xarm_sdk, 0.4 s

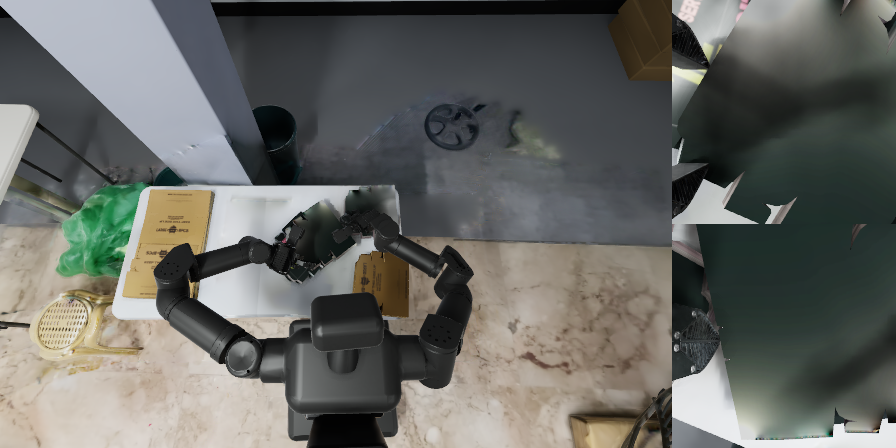R 524 -14 73, 33 34 -88, 74 49 47, 0. L 338 152 61, 13 -26 -96, -40 -90 19, 84. Camera 64 12 1314, 33 0 -94, 0 -100 0
right.set_servo_cartesian([523.6, -14.1, 73.5, 152.1, -5.1, 126.2])
right.set_gripper_position(0)
left.set_servo_cartesian([337.8, 151.8, 60.9, 168.8, -12.9, -21.5])
left.set_gripper_position(663)

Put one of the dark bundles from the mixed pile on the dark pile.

right.set_servo_cartesian([523.7, -51.7, 75.5, 151.9, -7.4, 121.1])
left.set_servo_cartesian([387.2, 98.5, 73.0, 166.7, -19.0, -27.9])
left.set_gripper_position(645)
